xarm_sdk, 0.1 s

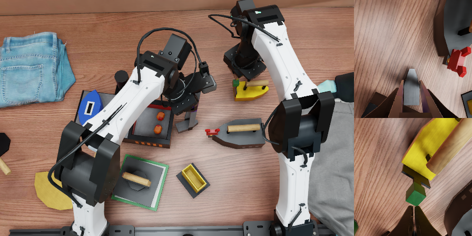R 436 -158 115, -3 2 -100, -81 -59 2, 4. L 346 -18 121, -2 -44 -90, -93 -32 17, 25. Camera 25 31 893, 34 -1 -94, -3 -100 0
right.set_servo_cartesian([436.4, -157.9, 114.6, 179.1, 2.1, -53.7])
right.set_gripper_position(37)
left.set_servo_cartesian([346.3, -18.3, 120.6, 169.1, -23.8, -66.6])
left.set_gripper_position(226)

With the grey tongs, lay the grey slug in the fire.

right.set_servo_cartesian([436.5, -158.0, 114.7, 179.1, 2.1, -53.7])
right.set_gripper_position(42)
left.set_servo_cartesian([357.3, -28.6, 172.9, 170.9, -26.6, -67.8])
left.set_gripper_position(127)
